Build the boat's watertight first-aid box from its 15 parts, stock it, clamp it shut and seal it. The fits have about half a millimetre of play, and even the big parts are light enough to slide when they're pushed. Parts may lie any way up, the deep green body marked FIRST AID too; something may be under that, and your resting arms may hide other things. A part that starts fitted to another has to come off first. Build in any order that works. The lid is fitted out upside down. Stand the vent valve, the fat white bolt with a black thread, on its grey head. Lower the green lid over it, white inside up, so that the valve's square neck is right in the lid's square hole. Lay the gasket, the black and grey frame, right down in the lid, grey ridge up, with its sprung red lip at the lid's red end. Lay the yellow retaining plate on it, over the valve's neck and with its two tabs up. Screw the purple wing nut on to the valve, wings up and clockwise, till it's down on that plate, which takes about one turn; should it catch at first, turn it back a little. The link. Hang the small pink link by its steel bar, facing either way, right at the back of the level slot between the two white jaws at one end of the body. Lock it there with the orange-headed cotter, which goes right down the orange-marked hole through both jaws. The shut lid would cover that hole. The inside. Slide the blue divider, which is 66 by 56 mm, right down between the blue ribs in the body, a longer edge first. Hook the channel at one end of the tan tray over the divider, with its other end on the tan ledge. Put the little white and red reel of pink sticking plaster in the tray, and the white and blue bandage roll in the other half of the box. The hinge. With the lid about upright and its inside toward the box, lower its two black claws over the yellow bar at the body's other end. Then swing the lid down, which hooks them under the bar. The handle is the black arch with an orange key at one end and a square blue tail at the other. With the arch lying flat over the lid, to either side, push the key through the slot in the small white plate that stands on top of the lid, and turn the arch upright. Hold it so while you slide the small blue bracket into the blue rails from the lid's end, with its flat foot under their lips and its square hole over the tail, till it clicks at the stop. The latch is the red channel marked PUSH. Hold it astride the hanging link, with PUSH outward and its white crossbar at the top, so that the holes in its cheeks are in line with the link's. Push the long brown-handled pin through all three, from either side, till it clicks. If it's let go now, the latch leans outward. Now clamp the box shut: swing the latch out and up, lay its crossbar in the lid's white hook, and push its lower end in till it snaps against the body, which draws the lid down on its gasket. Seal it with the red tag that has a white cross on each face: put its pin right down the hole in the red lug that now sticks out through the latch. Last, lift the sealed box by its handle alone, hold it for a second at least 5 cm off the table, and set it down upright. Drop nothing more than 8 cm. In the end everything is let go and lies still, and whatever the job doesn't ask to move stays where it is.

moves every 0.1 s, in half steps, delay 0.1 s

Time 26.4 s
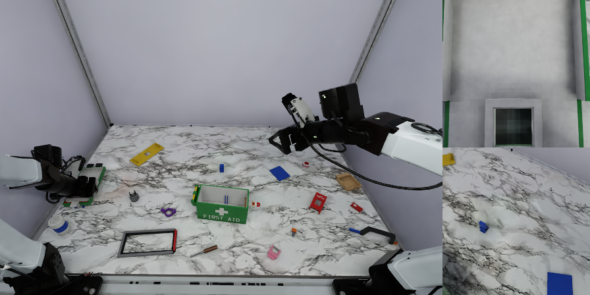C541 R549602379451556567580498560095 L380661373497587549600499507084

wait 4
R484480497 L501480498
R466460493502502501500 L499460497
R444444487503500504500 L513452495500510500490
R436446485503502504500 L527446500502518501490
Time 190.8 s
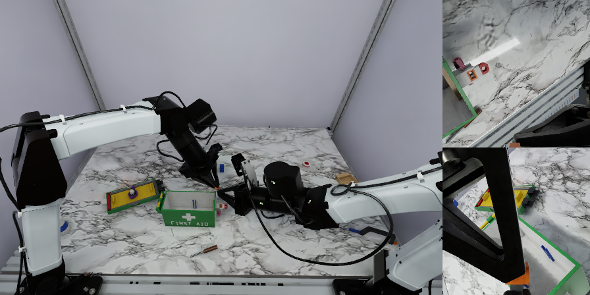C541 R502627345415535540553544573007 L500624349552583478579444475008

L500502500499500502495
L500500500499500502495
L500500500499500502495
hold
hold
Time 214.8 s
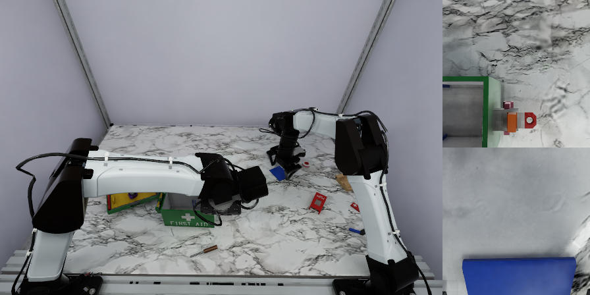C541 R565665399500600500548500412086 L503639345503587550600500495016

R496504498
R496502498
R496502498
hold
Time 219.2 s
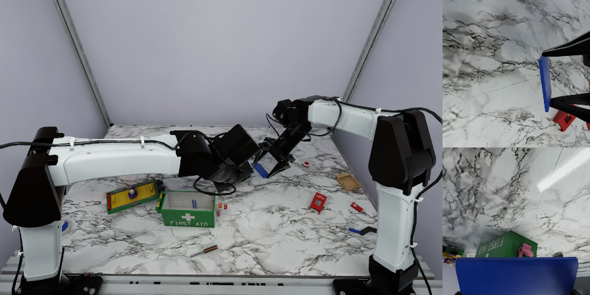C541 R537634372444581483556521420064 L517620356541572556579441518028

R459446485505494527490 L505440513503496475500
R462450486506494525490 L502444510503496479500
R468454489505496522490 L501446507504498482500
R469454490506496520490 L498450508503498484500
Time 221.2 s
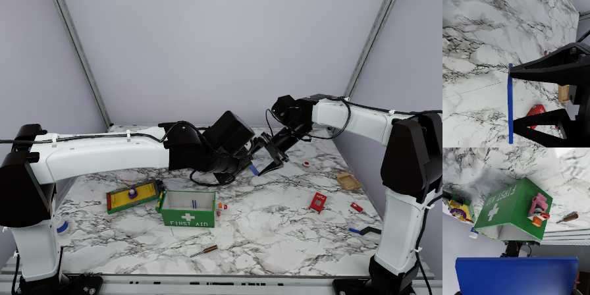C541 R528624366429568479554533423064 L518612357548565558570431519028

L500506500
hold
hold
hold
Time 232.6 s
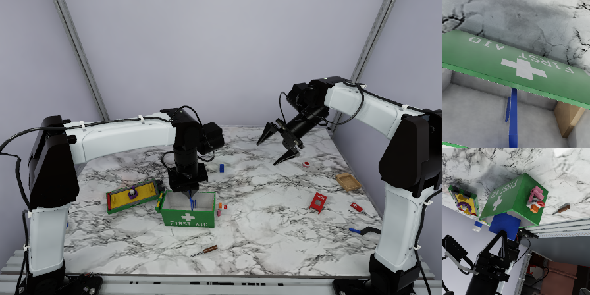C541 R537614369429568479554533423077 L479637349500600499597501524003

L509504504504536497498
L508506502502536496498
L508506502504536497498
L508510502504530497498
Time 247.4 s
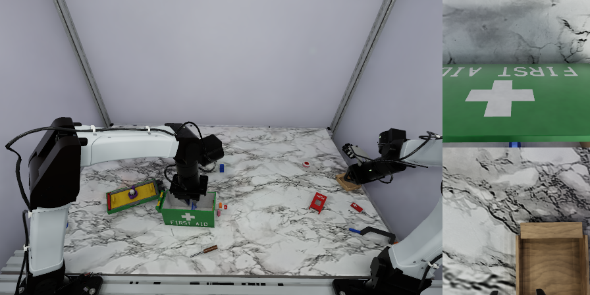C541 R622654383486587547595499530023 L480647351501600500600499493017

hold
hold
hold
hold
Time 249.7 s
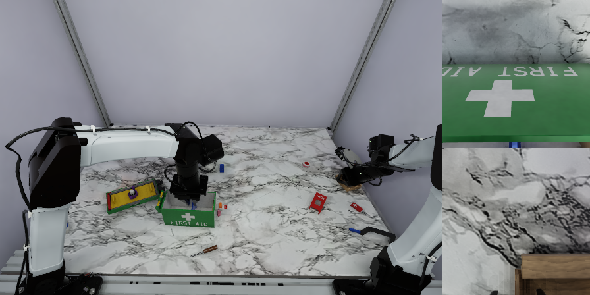C541 R621662388485586549595499532023 L480647351501600500600499493017

R496514505
R497512505
R500506504
R504498506
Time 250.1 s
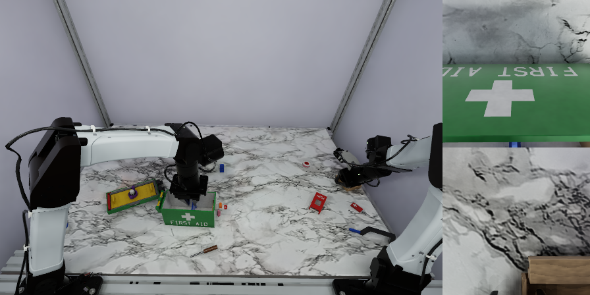C541 R619665388484587547595500532023 L480647351501600500600499493017

R505494507
R505494507
R504494506
R502494505
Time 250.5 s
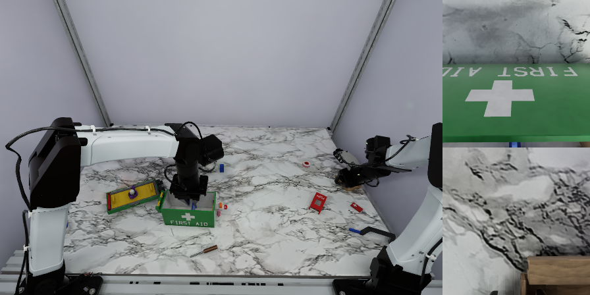C541 R620665388485587547595500531023 L480647351501600500600499493017

R502496505
hold
hold
hold
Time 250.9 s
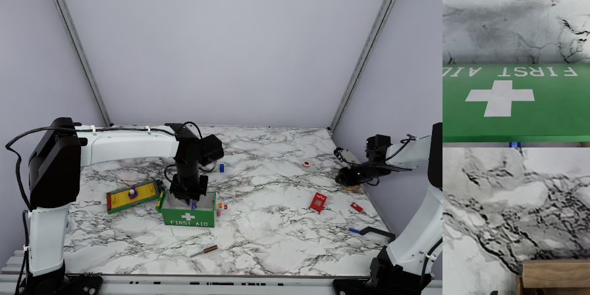C541 R620664389486587548595499531023 L480647351501600500600499493017

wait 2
R499502497
R499502497
hold
R499502497
R499502497500500500477
R499502497500500500477
R499502497500500500490
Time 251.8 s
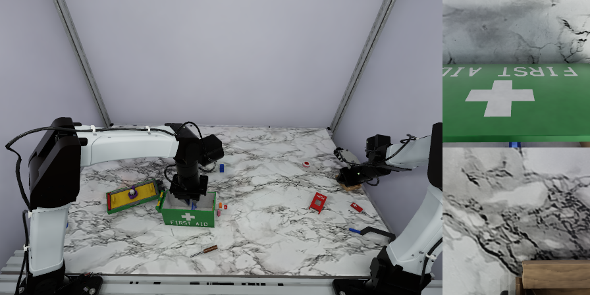C541 R620664389486587547595499531006 L480647351501600500600499493017

R499502497
hold
hold
R499502497
R500502496
R498502495
R498502495
R498502495
R498502495
R499500497
R499500497
hold
R499500497
R499500497
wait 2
R496480494 L487474505505504494500
R494460490495500502499 L472450509511508487500
R470424492497492501499 L446414507518516480500
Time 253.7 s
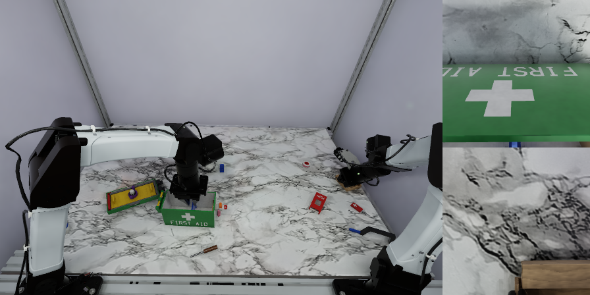C541 R620664389486587547595499531002 L480646351501600500600499493017

R447390499503484499499 L421386507526522475500
R421366508505476498499 L407378504531528473500
R405362508505472498500 L403386498534532474500
R394378500500470500499 L401408488538534481500
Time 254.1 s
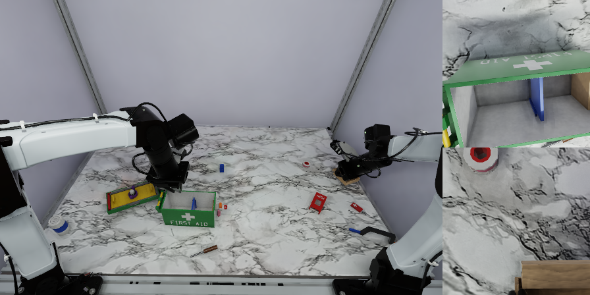C541 R611651388482587547592498539002 L469629351515598512598487484017

R386396488496468500499 L400424481541534484500
R395420483493472501499 L415446479538530490500
R406436484496474500499 L428460483535526492500
R417444487497478501499 L442474488531524495500
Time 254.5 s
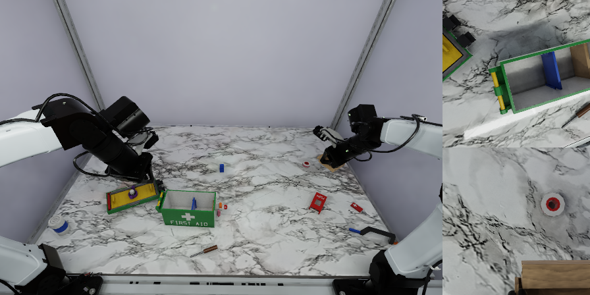C541 R593637387473587542583498556002 L453615347528592528593481468017

R445454494500486500499 L461492497523518498500
R441454498502484501499 L462494495523516498500
R433456501502482501499 L463492493526516497500
R417454502504478500499 L455490487530516497500
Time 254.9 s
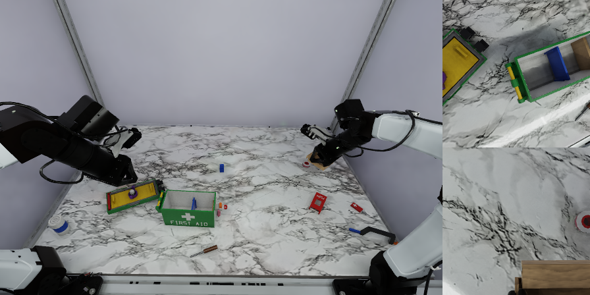C541 R582634385469587537577500564002 L445611344533587536589484458017

R431462505504482500499 L466490493526514497500
R434474504502482501499 L470494492527514500500
R431484505498482499499 L471502495526512501500
R415484506498478499500 L466508493528514502500
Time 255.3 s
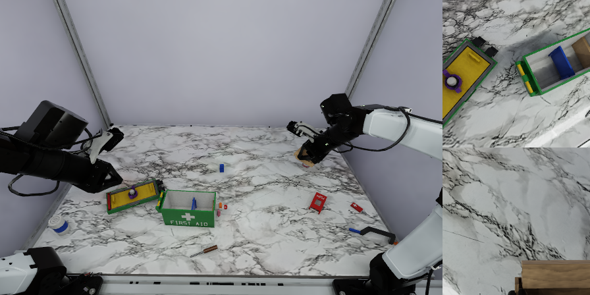C541 R570630384464587535568499573002 L438608340537581545586488451017

R429484506500482500500 L473502496524510500500
R429486504500482500500 L482498500522510500500
R431488505502482501499 L490504502519510502500
R414486508502476501500 L488512503516508503500
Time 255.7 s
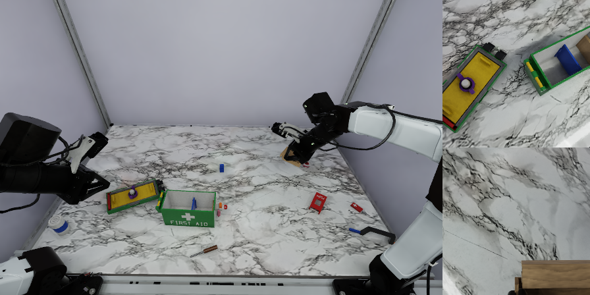C541 R558629382461587530559499580002 L432607337540575553584494446017

R426486507502480501500 L491508505515506501500
R424488506502480501500 L497504510512504499500
R425488504502478501499 L506502514507504499500
R410490503502474501500 L510506516
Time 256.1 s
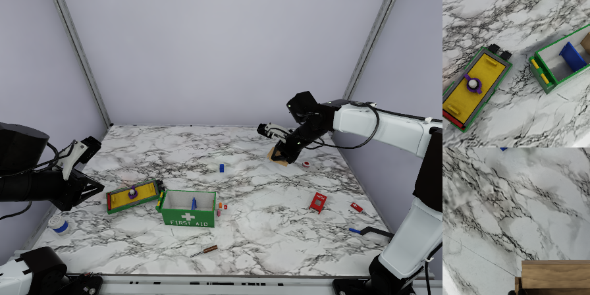C541 R547629382458587525551499586002 L429607335540572557583498444017

R423492503502478501499 L510506516
R424498501502478501500 L510506516
R424502501501476503500 L511506514
R408502502503472504500 L509502509
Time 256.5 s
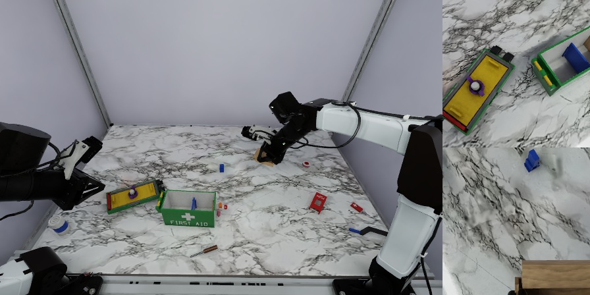C541 R535631381456587521541499591001 L430608337539572557583499444017

R422500500503476504500 L507500503
R423508499501476503500 L504498500
R422510500503476504500
R410516503503472504500
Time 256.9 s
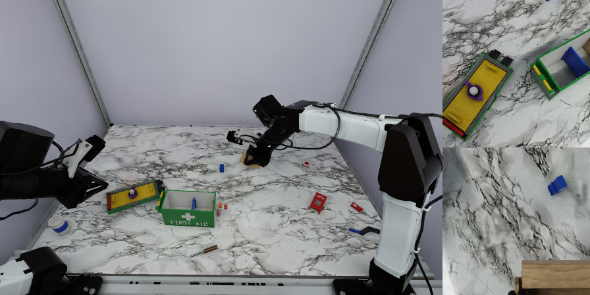C541 R524633380455588516531499595001 L431608338540571558583499444017

R425514499502476505500
R426522498502476505500
R428524501502476505500
R412530507505474507499
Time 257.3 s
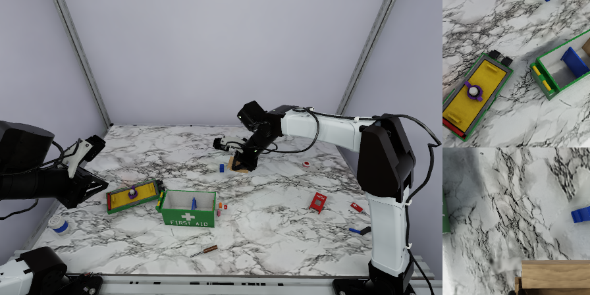C541 R514639379454588510521500598001 L431608338540571558583499444017

R424522506505478507500
R427530500504478506499
R429530506505478509500
R417538511506476510499
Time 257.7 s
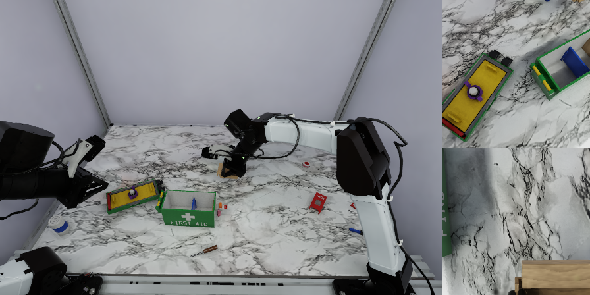C541 R505646378454589505512501599001 L431608338540571558583499444017

R432532507505480509499
R437536505505482509500
R444526506506484510500
R443520513507484512500
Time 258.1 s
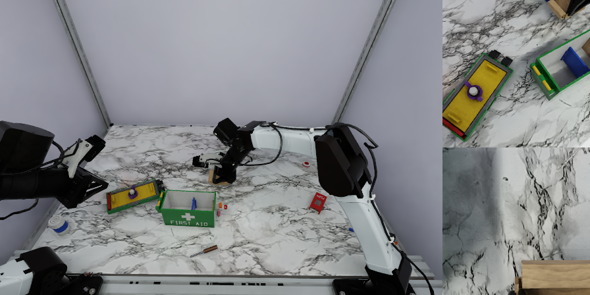C541 R498655377454589500504501600002 L431608338540571558583499444017

R445518513507486512500
R457518511506490512500
R466516510505492509499
R472510511505494509499
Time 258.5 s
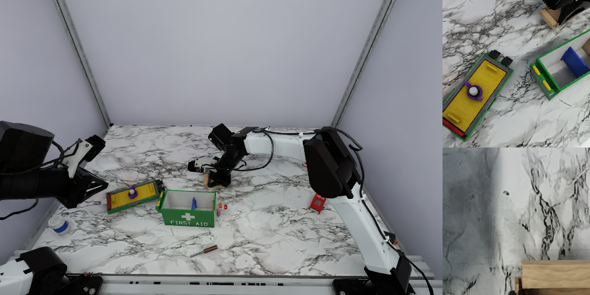C541 R494660378453588500500500600002 L431608338540571558583499444017

R476512508505494509500
R477510507503494508500
R480514504501494507499
R486520498500494504499
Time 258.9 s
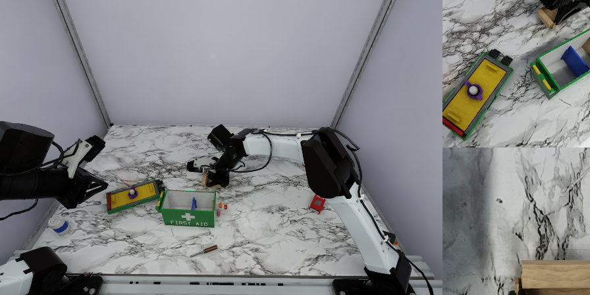C541 R492661379451587501500498600002 L431608338540571557583499444017

R488526497
R491524496
R491518496
R488514497
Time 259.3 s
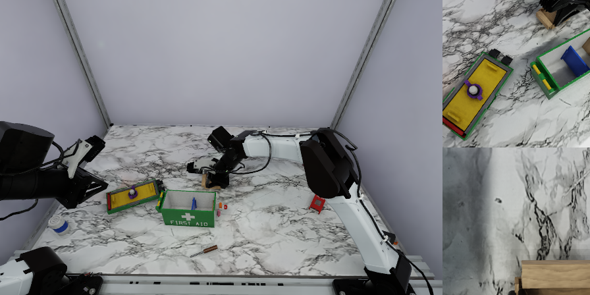C541 R492663379451587501499498600002 L431608338540571557583499444017

R488512497
R488512497
R490512497
R491510496
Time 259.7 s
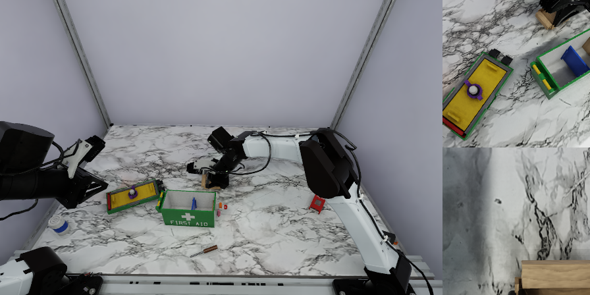C541 R492663379451587501499498600002 L431608338540571557583499444017

R492504498
R494500499
R496498500
R496500500
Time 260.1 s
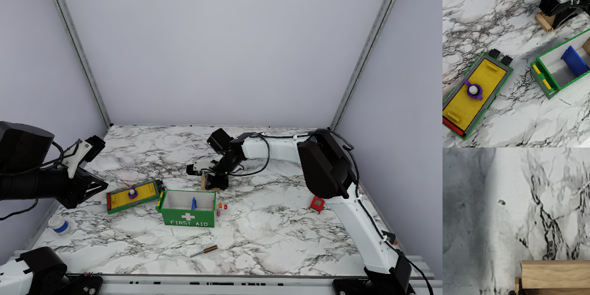C541 R491664378450587500497498600002 L431608338540571557583499444017

R496500500
R496500500
R495498502
R497500501
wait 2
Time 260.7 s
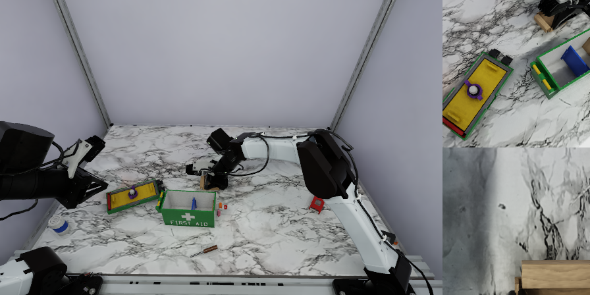C541 R491664378450586500497498600002 L431608338540571557583499444017

hold
R502500501498502499515
R502500501498502499515
R502500501498502499512
R501494503
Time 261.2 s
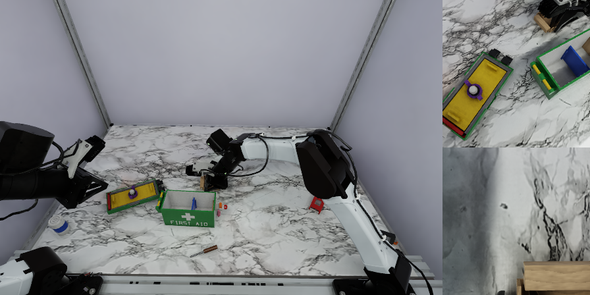C541 R491665378450587499497499600015 L431608338540571557583499444017

R503494504
R503494504
R501494503
R501494503
R503496504
R504498502
R504500500
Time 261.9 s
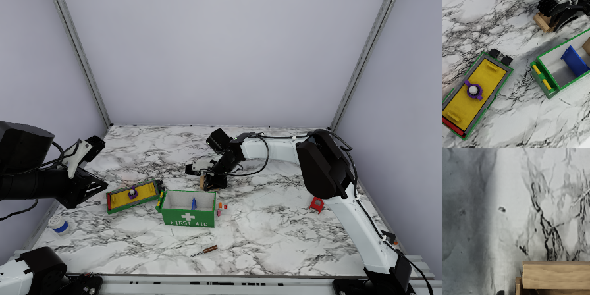C541 R490664378449586499497499600015 L431608338540571557583499444017

R504500500
hold
hold
hold
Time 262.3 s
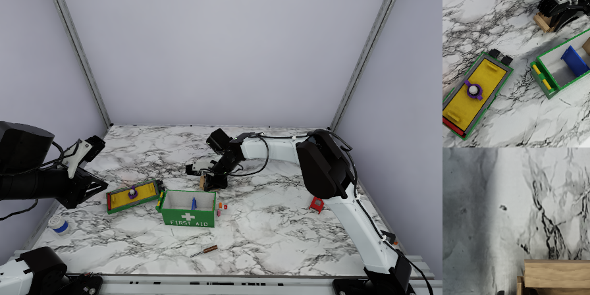C541 R491665378450586499497499600015 L431608338540571557583499444017

hold
R512488503 L515490520493494501517
R522478506 L530482539484488501517
R522472506 L549476559478484500511
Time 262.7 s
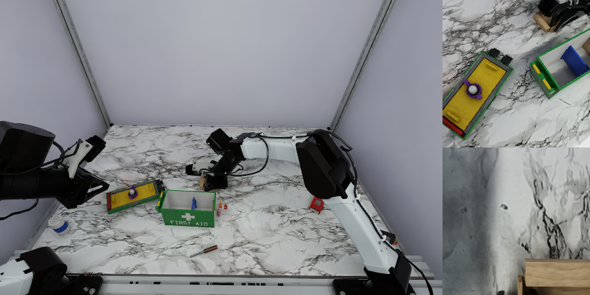C541 R491665378450587499497500600015 L431608338540573556583498444028

R521464503 L558470572479480499500
R520456505 L560470573481476498500
R517456506 L541468553491482496500
R520440505507502503500 L541472553494482495500
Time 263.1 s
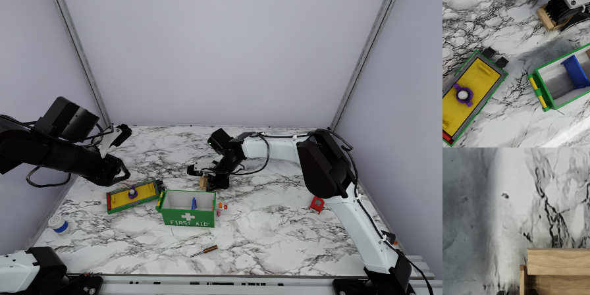C541 R493665378452588497498502600015 L440609349532583546587493452034

R522426504508506506500 L545480555493480497500
R528416502508508506500 L558488568489478499500
R528428502507508503500 L549494555491482500500
R539428501505512503500 L546500551491482500500
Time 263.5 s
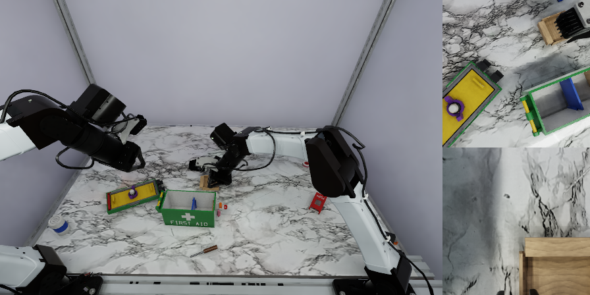C541 R494657378450586500499500600015 L448609357528586543591490459034

R550430497503516499500 L546502551494482499500
R562424492503520499500 L559504562492480498500
R550430497504518500500 L546508548493484501500
R552426494506518501500 L544516548493484501500
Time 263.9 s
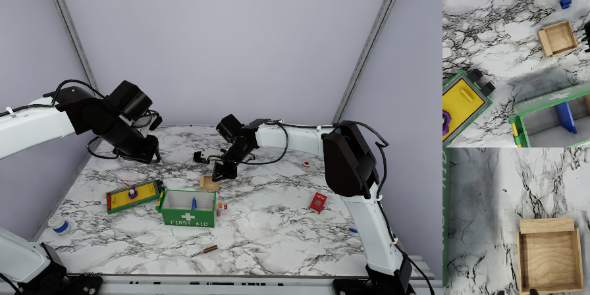C541 R499648377449586504505499600015 L456612364524589539594489467034

R555428491504518502500 L546518547495484502500
R566430483503522499500 L558522555495482502500
R556442489503518499500 L545520544496486503500
R557438487504520500500 L543528540496484505500
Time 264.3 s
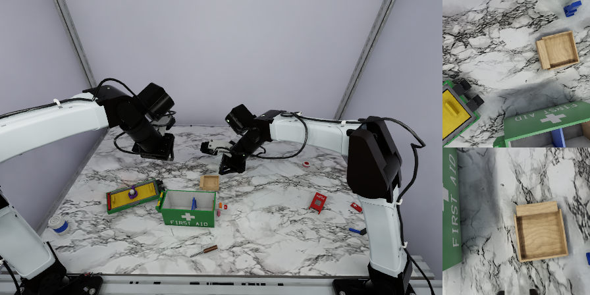C541 R505638376448585509513497599015 L463618371519592535596490474034

R561442483504520502500 L543530540496484503500
R574444476502522501500 L552534549496482503500
R561450483502518501500 L540532537496486505500
R561446483504520502500 L537540533496486505500
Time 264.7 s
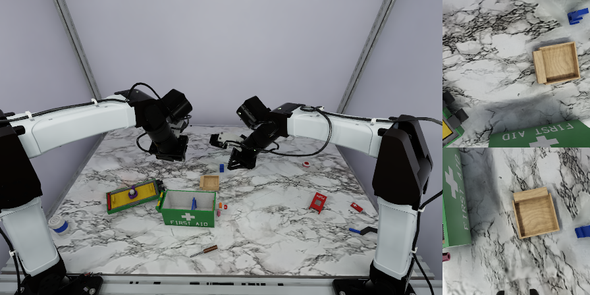C541 R512629373448584514521496598015 L470625376515594531598491481034

R564452477504522502500 L540540532497484505500
R577456468501524498500 L546546538497484505500
R565462476503520499500 L536540531497486505500
R565458476504522502500 L532548526497486507500
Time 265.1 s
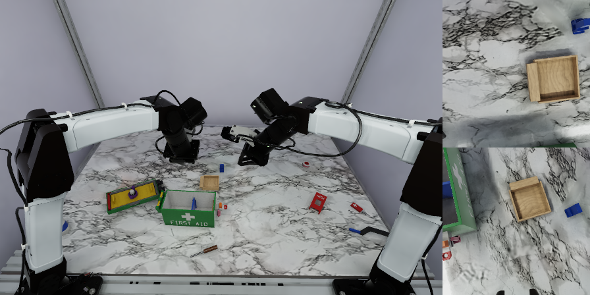C541 R520620370448583520529495596015 L476634381510595528599493488034

R571466472504522502500 L530548525497484505500
R582470464502526501500 L539556530499484506500
R566474474502520501500 L528546520499488506500
R567474472504522502500 L521540517499490506500
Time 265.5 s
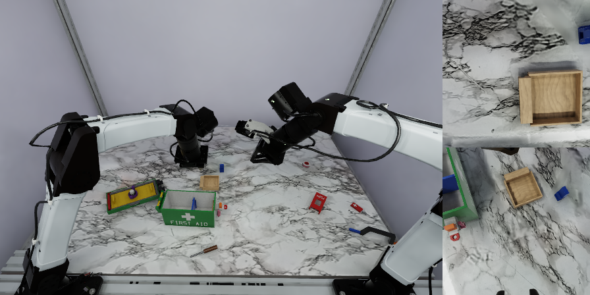C541 R529613365448582526538495592015 L481643384506597526600496494034

R569482467502524501500 L519528516502490505500
R582488457500528500500 L523526522503490504500
R566488469502522501500 L517520515502492505500
R566486469504524502500 L507514508500494504500
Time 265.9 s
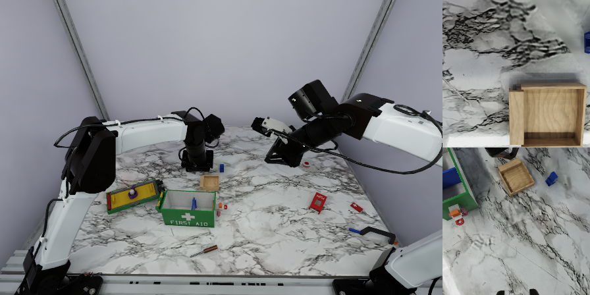C541 R539607358449579533548494588015 L485651386503597524600497498034

R569498467502524501500 L500500504
R583506456499528502500 L497490505
R567504468502524501500 L497490505
R567504466503524504500 L497488505
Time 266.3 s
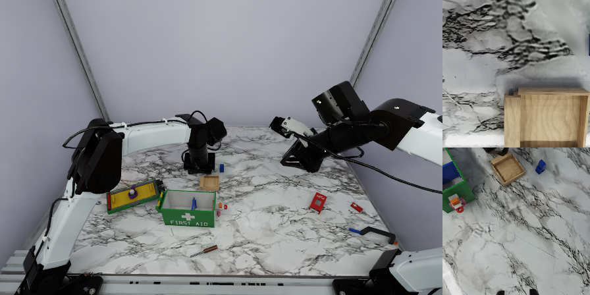C541 R547605353450578538555494583015 L485652386502597524600498500034

R566512463503526504500 L498492504
R579524456500530504500 L496498500
R562516468501524503500 L495504497
R560518471501526503500 L497506496
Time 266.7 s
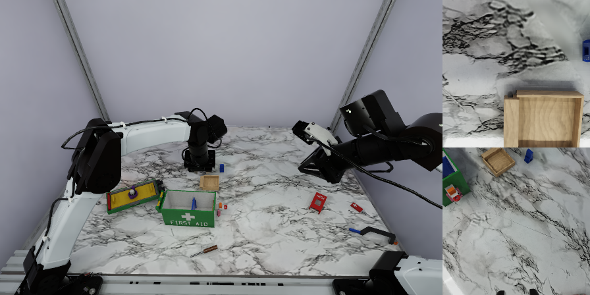C541 R557604346451575545564495577015 L485650387502597525600498500034

R554528475499524502500 L499506497
R559538470497526501500 L501504498
R555534473499524502500
R543522481501520503500
